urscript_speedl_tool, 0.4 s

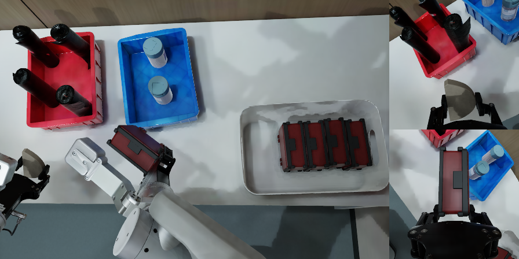R -133 640 97, -19 84 51, 57 -33 75, 46. L -407 690 103, 8 68 73, 90 26 -34, 45. Camera 861, -9 96 25, 100 9 0

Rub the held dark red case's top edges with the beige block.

speedl(in_tool([-0.087, 0.082, -0.034, -0.08, -0.08, 0.55]), a=5) # right
rq_move(254) # right
speedl(in_tool([-0.048, -0.085, 0.023, -0.12, -0.50, -0.23]), a=5) # left
rq_move(108) # left
